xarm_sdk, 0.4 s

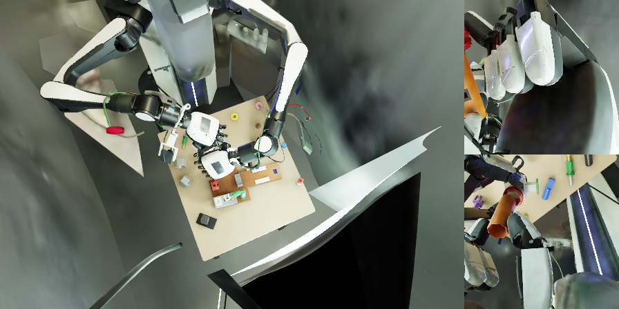R 354 -62 220, -33 36 -87, -64 -76 -7, 20, tips 44 96 65, 45 50 71, 22 75 5, 35 74 -9, 46 75 -28. L 346 -55 138, -96 -25 -15, 27 -94 -19, 28, tips 39 -100 72, 39 -45 74, 22 -73 14, 36 -74 -2, 51 -73 -16. Camera 766 -135 1452, -26 10 -96, 37 93 0
right.set_servo_cartesian([353.7, -62.0, 220.3, -175.3, 29.0, -37.9])
right.set_gripper_position(176)
right.move_thumb(43.7, 95.8, 64.6)
right.move_index(45.4, 49.7, 70.7)
right.move_middle(21.8, 74.6, 5.2)
right.move_ring(35.1, 74.4, -8.8)
right.move_little(46.2, 74.6, -28.1)
left.set_servo_cartesian([346.1, -55.2, 137.9, -127.9, 76.2, 67.3])
left.set_gripper_position(257)
left.move_thumb(39.1, -100.2, 72.1)
left.move_index(39.3, -45.3, 74.4)
left.move_middle(22.0, -73.2, 13.8)
left.move_ring(35.5, -74.0, -1.8)
left.move_little(50.5, -73.1, -16.0)

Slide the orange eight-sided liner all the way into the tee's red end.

right.set_servo_cartesian([353.7, -65.7, 230.1, -176.2, 29.3, -38.4])
right.set_gripper_position(0)
right.move_thumb(43.7, 95.9, 64.6)
right.move_index(45.5, 49.6, 70.7)
left.set_servo_cartesian([344.9, -57.8, 141.2, -126.2, 77.2, 68.8])
left.set_gripper_position(120)
left.move_thumb(39.1, -100.4, 72.1)
